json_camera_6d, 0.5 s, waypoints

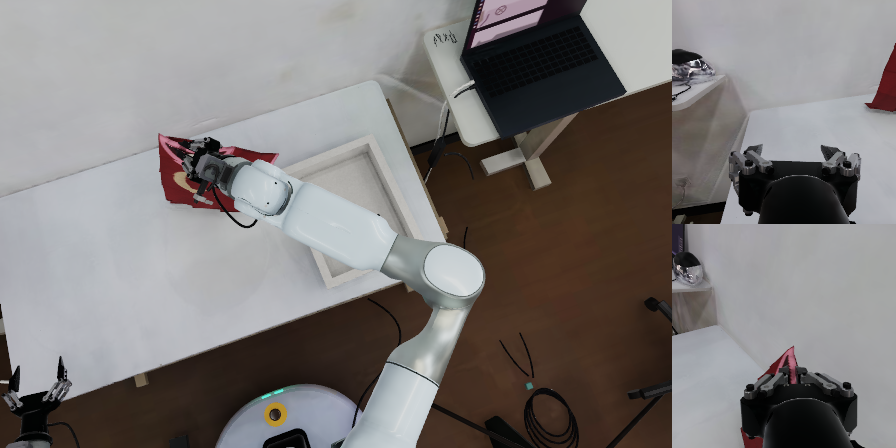R -328 -161 1086, -69 -36 63, 44 -90 -3, 12. L -675 316 1187, -26 -75 61, 96 -19 18, 90. Camera 1382, -1 -28 -96
{"right": {"position": [-0.328, -0.161, 1.086], "rotation": [-0.577, -0.257, -0.776, 0.440, -0.898, -0.030], "gripper": 0.012}, "left": {"position": [-0.675, 0.316, 1.187], "rotation": [0.016, -0.631, -0.775, 0.965, -0.194, 0.178], "gripper": 0.090}}

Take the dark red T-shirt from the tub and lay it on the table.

{"right": {"position": [-0.408, 0.017, 1.178], "rotation": [-0.628, -0.101, -0.772, 0.301, -0.946, -0.122], "gripper": 0.010}, "left": {"position": [-0.675, 0.316, 1.187], "rotation": [0.017, -0.632, -0.775, 0.964, -0.194, 0.179], "gripper": 0.090}}
